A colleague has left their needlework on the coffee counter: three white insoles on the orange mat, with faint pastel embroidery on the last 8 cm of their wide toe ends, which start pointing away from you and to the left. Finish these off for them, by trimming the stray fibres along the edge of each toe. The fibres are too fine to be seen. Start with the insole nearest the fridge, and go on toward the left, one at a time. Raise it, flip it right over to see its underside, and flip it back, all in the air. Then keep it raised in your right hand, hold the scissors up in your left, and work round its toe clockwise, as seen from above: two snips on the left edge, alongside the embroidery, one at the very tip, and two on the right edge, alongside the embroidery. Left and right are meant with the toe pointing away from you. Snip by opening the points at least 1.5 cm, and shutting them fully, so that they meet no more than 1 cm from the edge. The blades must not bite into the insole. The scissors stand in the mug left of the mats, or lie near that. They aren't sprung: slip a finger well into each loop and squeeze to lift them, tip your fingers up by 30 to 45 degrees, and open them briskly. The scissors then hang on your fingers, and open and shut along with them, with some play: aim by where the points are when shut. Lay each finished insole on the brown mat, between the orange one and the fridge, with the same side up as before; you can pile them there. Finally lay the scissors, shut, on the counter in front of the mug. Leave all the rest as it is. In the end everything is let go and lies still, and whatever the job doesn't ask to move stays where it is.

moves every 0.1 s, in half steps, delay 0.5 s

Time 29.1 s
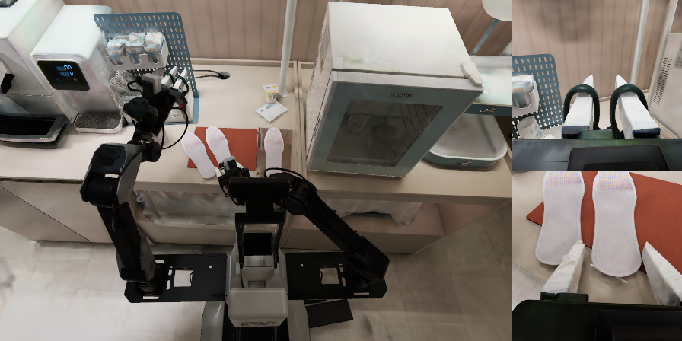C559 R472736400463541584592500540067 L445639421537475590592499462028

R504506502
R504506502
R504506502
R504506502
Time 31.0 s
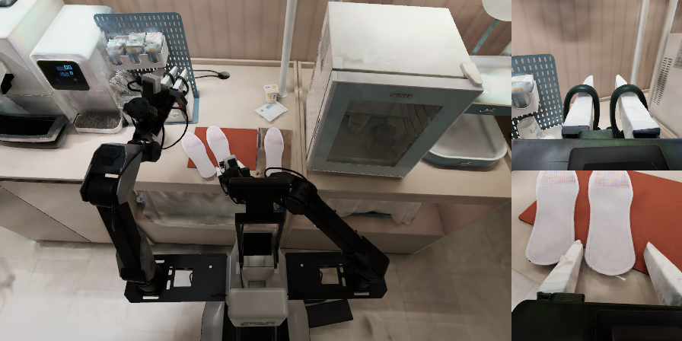C559 R473736401466543584593499538072 L445639421537475590592499462028

hold
hold
hold
hold
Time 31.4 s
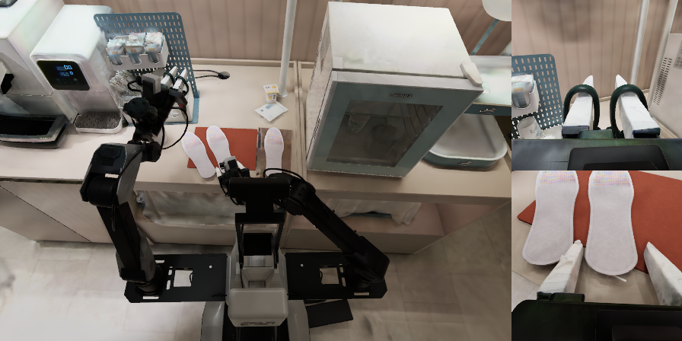C559 R473737401466541585593500537072 L445639421537475590592499462028

hold
R499502499500500500473
R499502499500500500473
R499502499500500500484
R499500499500500500485
R500500500500500500485
R501500499
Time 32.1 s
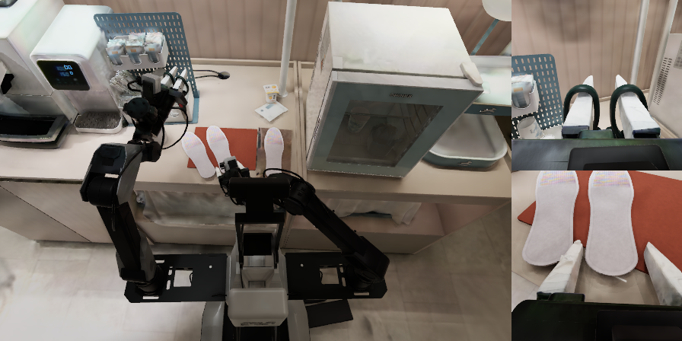C559 R473737401466541585593500537066 L445639421537475590592499462028

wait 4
R500486500
R500474500
R511442509501498504490
R523414517502496509490
R534388529502500523490
R542384538501504534490
R530402533491514559490
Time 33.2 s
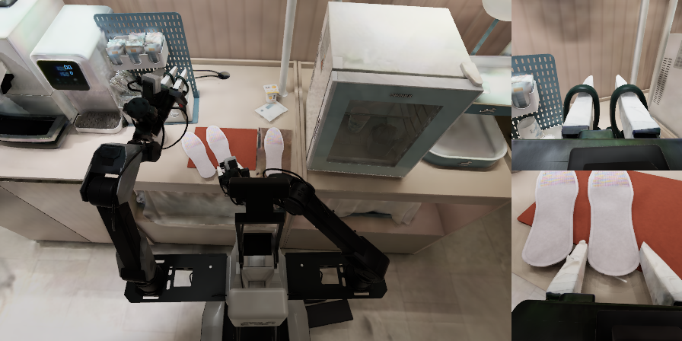C559 R473737401467541585593500537060 L445639421537475590592499462028

R516420526483522580490
R505430517483522588490
R502432514481522590490
R504430513480518591490
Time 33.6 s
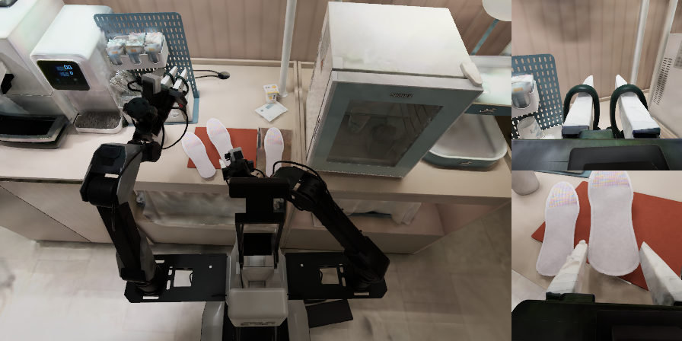C559 R476724403461539583592509539060 L445639421537475590592499462028

R506422516481518595490
R512422516481514595490
R514424512480510594490
R517424509480508594490
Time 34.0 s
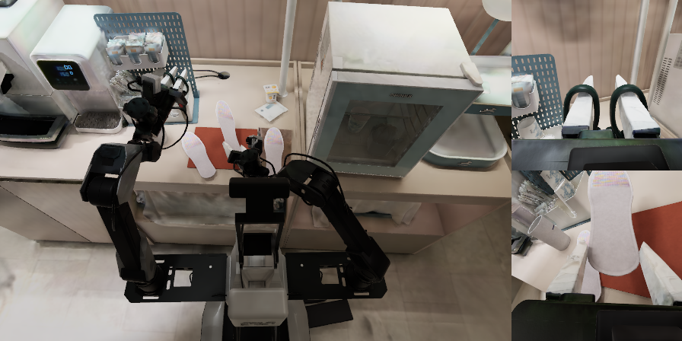C559 R479711408455527585575563520060 L445639421537475590592499462028

R517420509481506595490
R518422505481500595490
R521422505481498595490
R525422504480496594490
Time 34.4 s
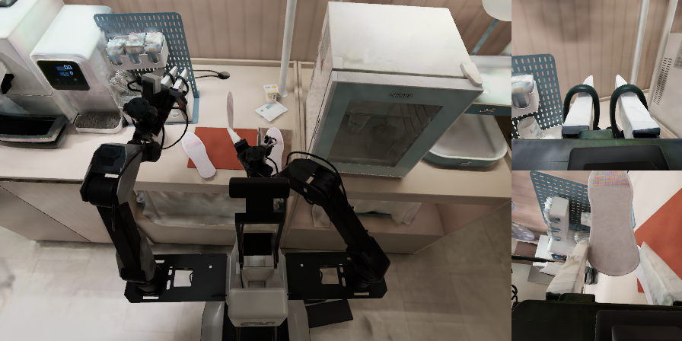C559 R479700410452511587518598498060 L445639421537475590592499462028

R528422501483492594490
R528426499486490586490
R527436500488490576490
R520450498493494552490
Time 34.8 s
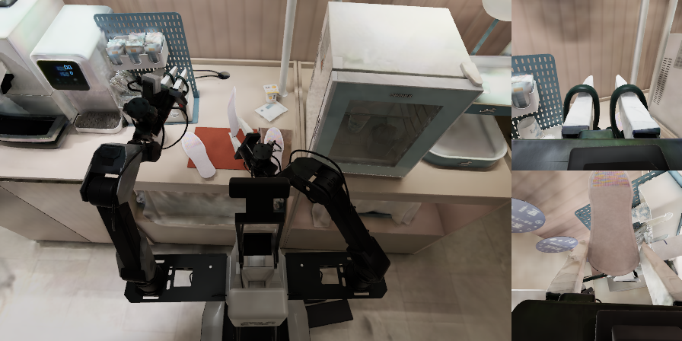C559 R482688411453494588450584480060 L445639421537475590592499462028

R514462498497496532490
R510474499501498516490
R508480500
R508482500
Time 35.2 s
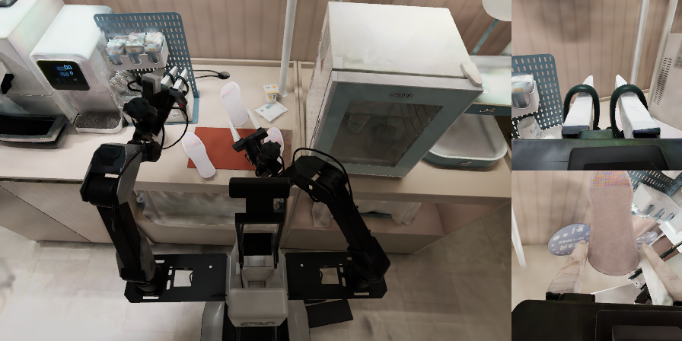C559 R486676412457479588412533465060 L445639421537475590592499462028

R507482499
R506482497
R504486499
R503492500
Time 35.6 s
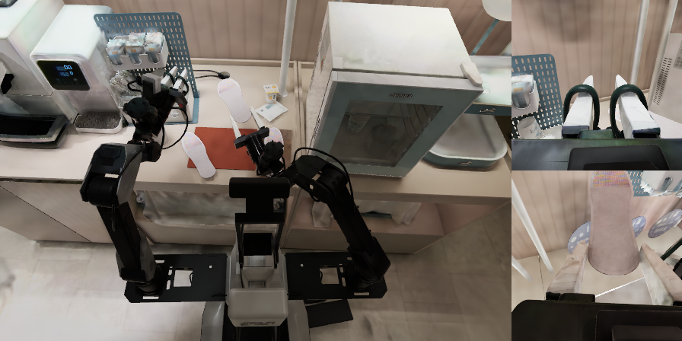C559 R488673412459474587409514461060 L445639421537475590592499462028

hold
hold
hold
hold
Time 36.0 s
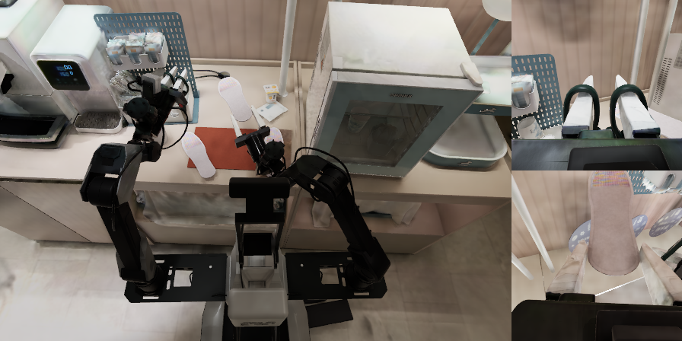C559 R488671412459473587409514462060 L445639421537475590592499462028

R494504500504502486490
R490508501507504472490
R479520503514504441490
R471528504521506416490
R471530507526504409490
R471530504529502407490
R474532504532498407490
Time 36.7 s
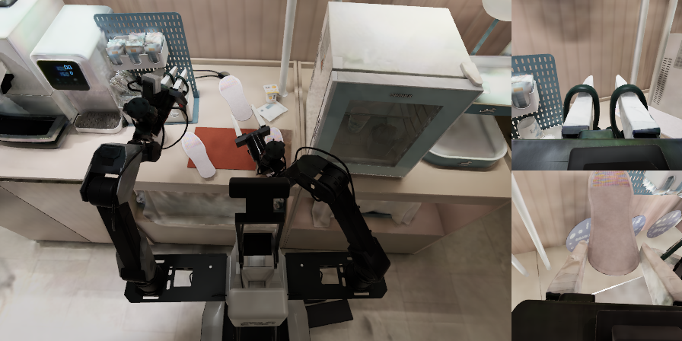C559 R488671412459473587409521464060 L445639421537475590592499462028

R474532502532494407490
R480534499534492407490
R482532498536488408490
R485534495534484410490
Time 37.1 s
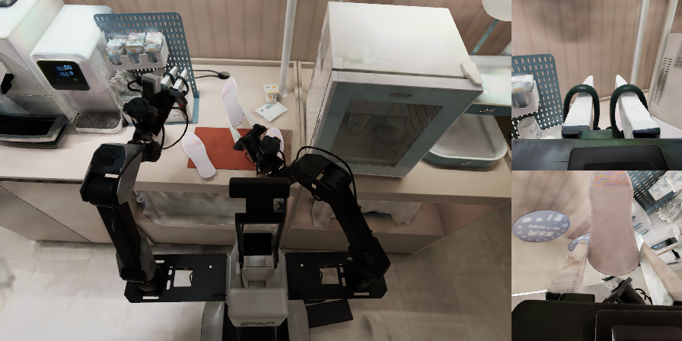C559 R483678412449487585439576475060 L445639421537475590592499462028

R488534495536480411490
R490532492538476411490
R493532490538472411490
R496530487538468414490
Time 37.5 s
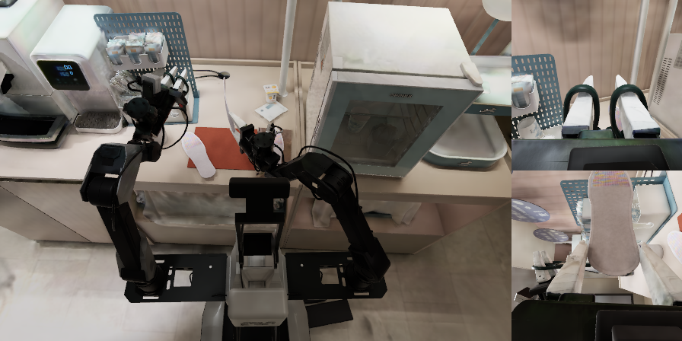C559 R478685412442504581506600499060 L445639421537475590592499462028

R498526486538466417490
R485520481533468432490
R472516472527470446490
R443506457519476467490
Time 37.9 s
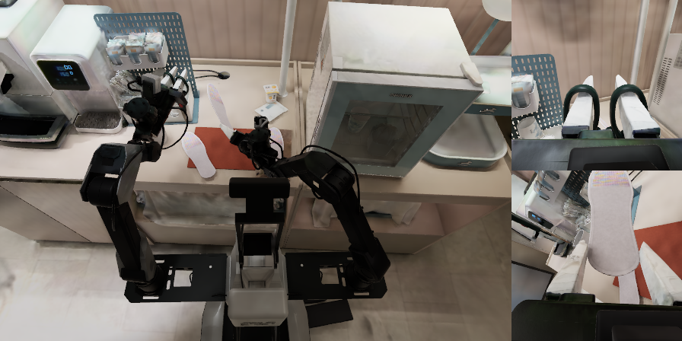C559 R476693410438523575564569532060 L445639421537475590592499462028

R418500445508480485490
R426500451505486493490
R447502465503490494490
R479494486
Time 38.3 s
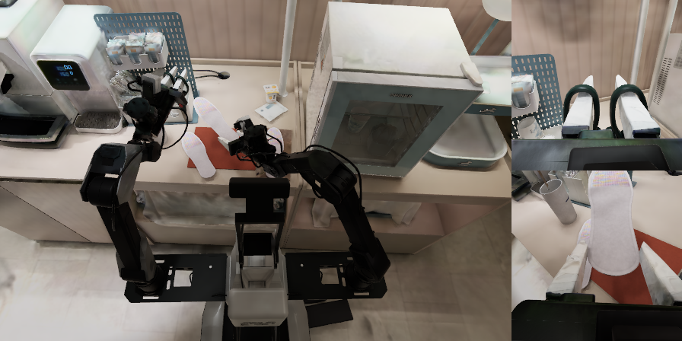C559 R475698408439538569578514561060 L445639421537475590592499462028

R504484504
R511484509
R511480509
R504488504
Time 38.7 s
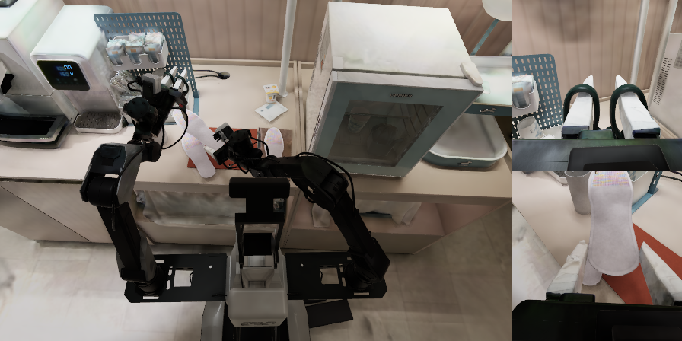C559 R462697398434541563570501572060 L445639421537475590592499462028

hold
hold
hold
R520506493 L500500500500500500526
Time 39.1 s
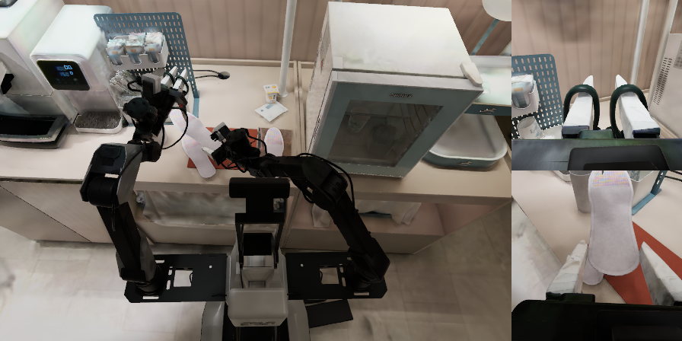C559 R462696398434542563569500572060 L445639421537475590592499462028

R539512484 L500500500500500500526
R548502481 L500500500500500500519
R545492481
R533478492
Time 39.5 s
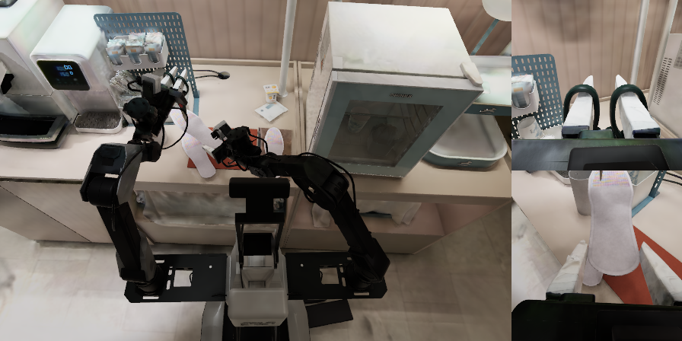C559 R463694399434541563569500572060 L445639421537475590592499462028

R525472504
R517480509
R511486509
R503492503 L500500500500500500460
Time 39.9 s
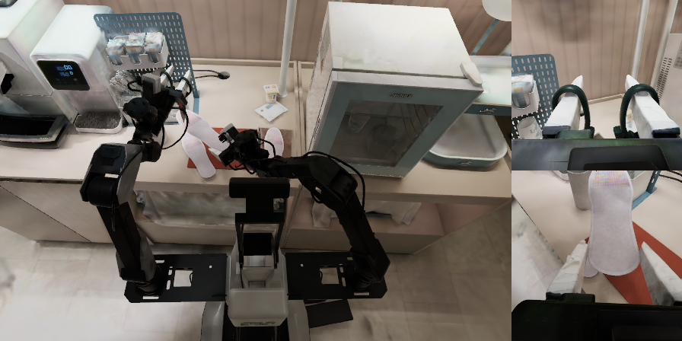C559 R469695396434541563569500572060 L445639421537475590592499462052

R500496500 L500500500500500500460
L500500500500500500471
L500500500500500500483
L500500500500500500482
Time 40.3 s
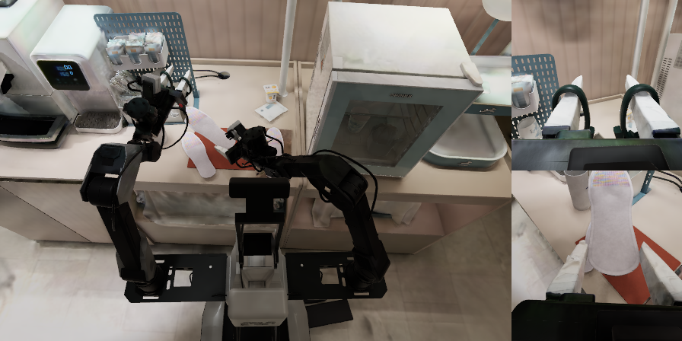C559 R474691396434541563569500572060 L445639421537475590592499462053

L500500500500500500482
hold
hold
hold
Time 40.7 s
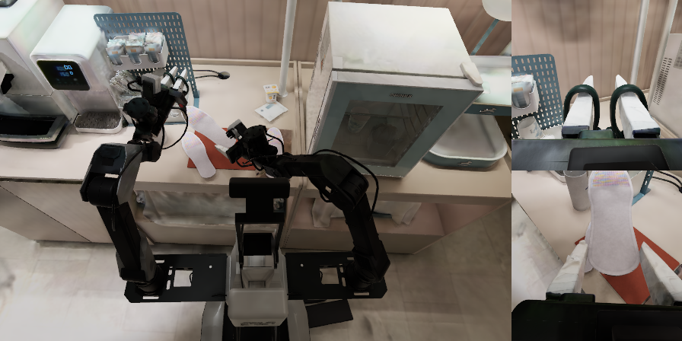C559 R474691397434542563569500572060 L445639421537475590592499462028

hold
R504518483 L500500500500500500526
R509538468 L500500500500500500526
R509534459 L500500500500500500519
R506520459
R509490481
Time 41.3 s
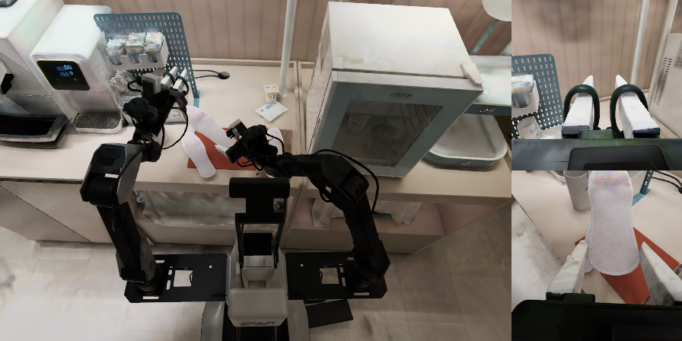C559 R474690397434541563569500572060 L445639421537475590592499462028

R514472501
R514476506
R512486508
R507494505 L500500500500500500460
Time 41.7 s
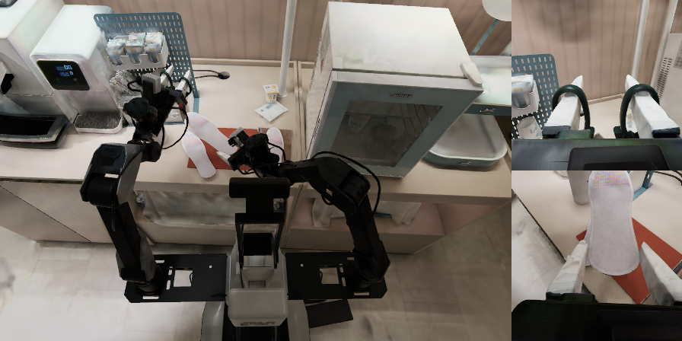C559 R476695392435542563569500572060 L445639421537475590592499462052

L500500500500500500460
L500500500500500500471
L500500500500500500482
L500500500500500500482
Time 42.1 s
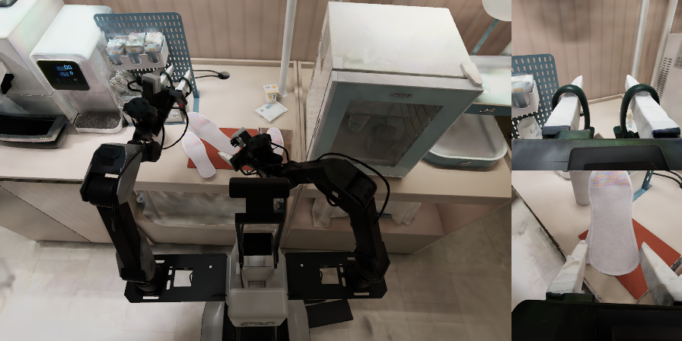C559 R477691390434541563569500572060 L445639421537475590592499462053

L500500500500500500482
R497524470 L500500500500500500526
R493548439 L500500500500500500526
R490544420 L500500500500500500519
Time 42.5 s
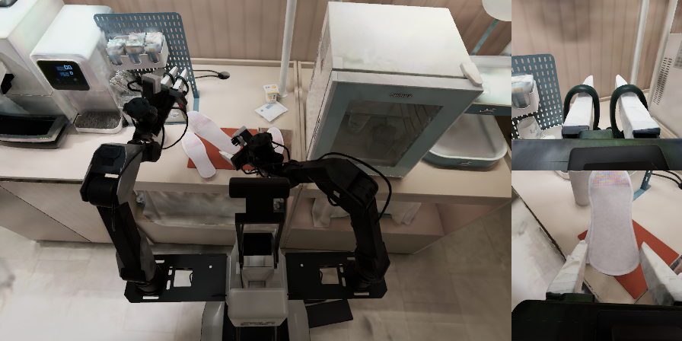C559 R478691391434541563569500572060 L445639421537475590592499462028

R487524420
R502490460
R510470491
R514476506
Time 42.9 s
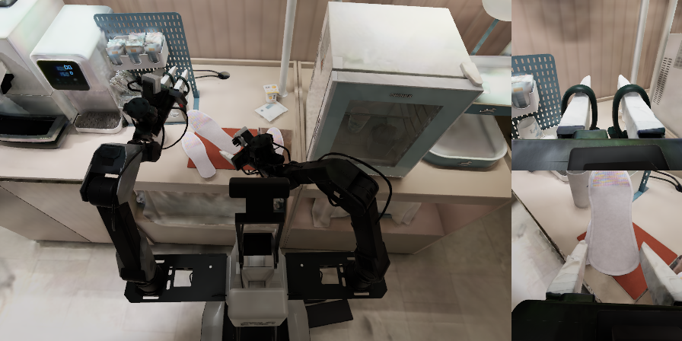C559 R478692389434540564570500571060 L445639421537475589592499462042

R512486508
R506496503 L500500500500500500460
L500500500500500500460
L500500500500500500471
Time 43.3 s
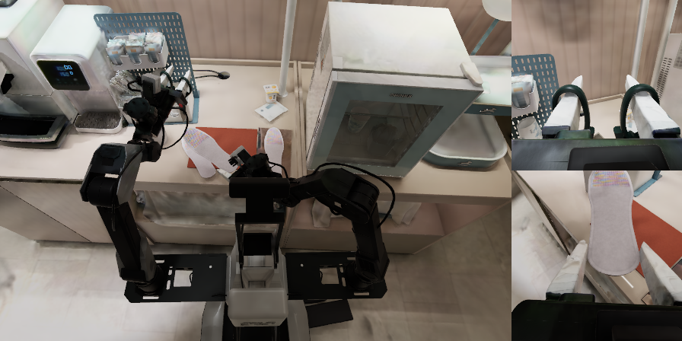C559 R477695377434542562569500573060 L445639421537475589592499462053

L500500500500500500482
L500500500500500500482
L500500500500500500482
hold
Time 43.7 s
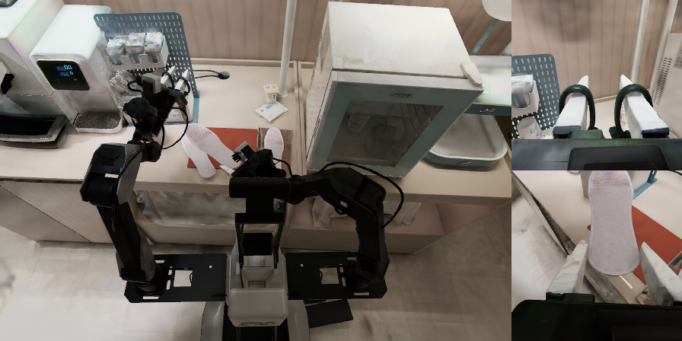C559 R479693378434541563569500572060 L445639421537475589592499462034

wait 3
R465512494 L500500500500500500526
R432522491 L500500500500500500526
R416520484 L500500500500500500519
R422514482
R461490495
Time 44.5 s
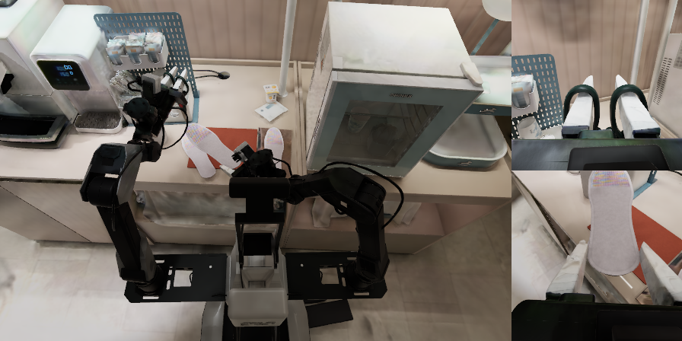C559 R479693378434541563569500572060 L445639421537475589592499462028

R494474505
R510476508
R511478509
R506490503 L500500500500500500460
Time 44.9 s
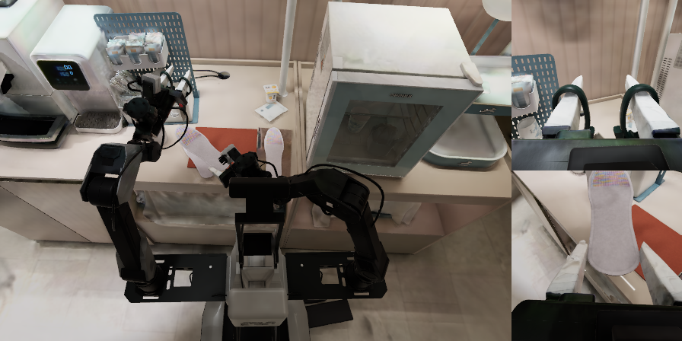C559 R468695377435542563569500572060 L445639421537475589592499462052

R503496500 L500500500500500500460
L500500500500500500471
L500500500500500500482
L500500500500500500482
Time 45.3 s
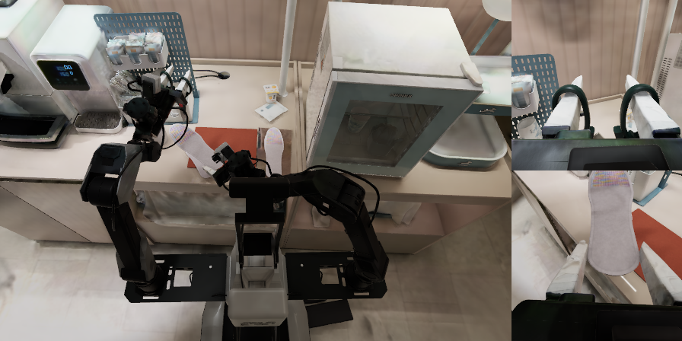C559 R466692377434542563569500572060 L445639421537475589592499462053

L500500500500500500482
R481514503 L500500500500500500526
R463526507 L500500500500500500526
R454524509 L500500500500500500519
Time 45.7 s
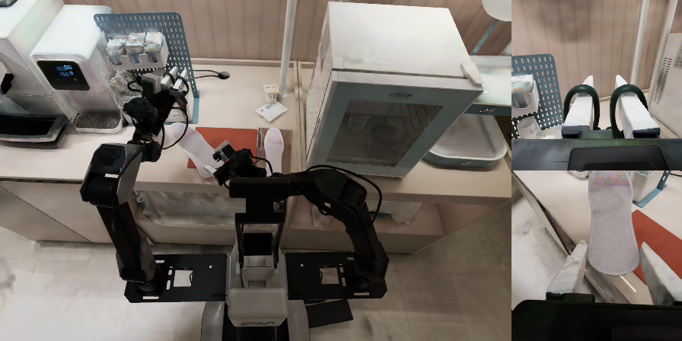C559 R466691378434541563569500572060 L445639421537475589592499462028

R456516508
R478492506
R500474508
R510476508
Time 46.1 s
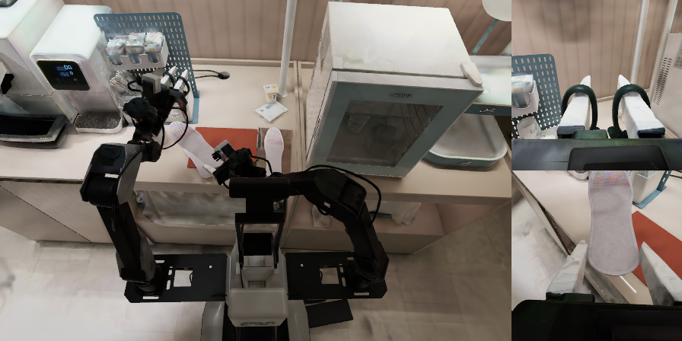C559 R465691379434541563569500572060 L446639421537475589592499462042

R508478506
R504490504 L500500500500500500460
L500500500500500500460
L500500500500500500471
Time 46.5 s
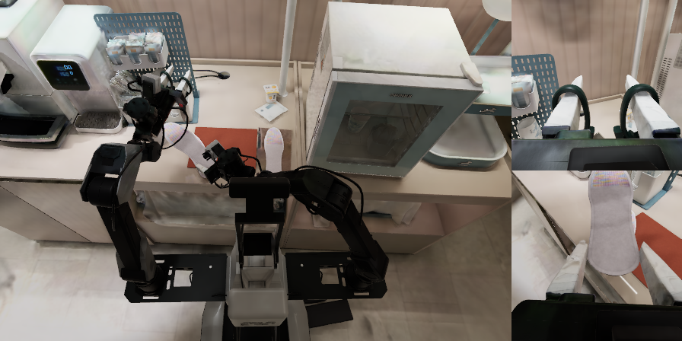C559 R459693380434542563569499572060 L446639421537475589592499462053

L500500500500500500482
L500500500500500500482
L500500500500500500482
hold
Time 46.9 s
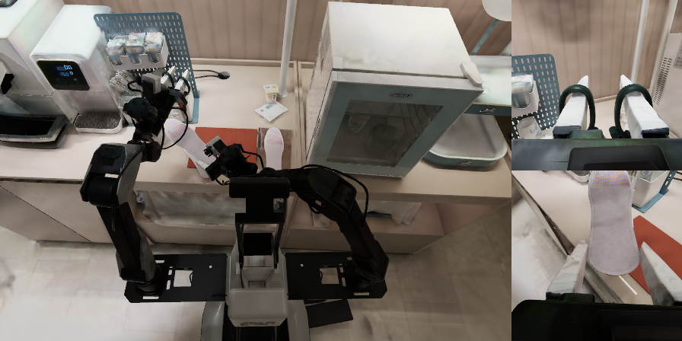C559 R460690381434541563569500572060 L446639421537475589592499462034

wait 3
R506512500
R508524500
R528546504500508500490
R546562507500514500490
R583570517497532497490
R609566528497548497490
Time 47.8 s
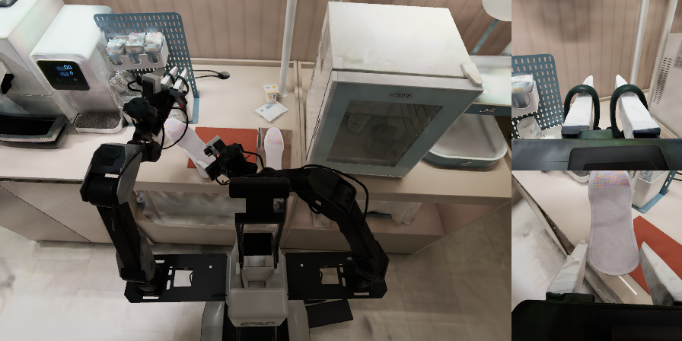C559 R460690381434541563569500572060 L446639421537475589592499462028

R620560529497552497490
R620554529499550499490
R620552529499550499490
R620556529499552499490
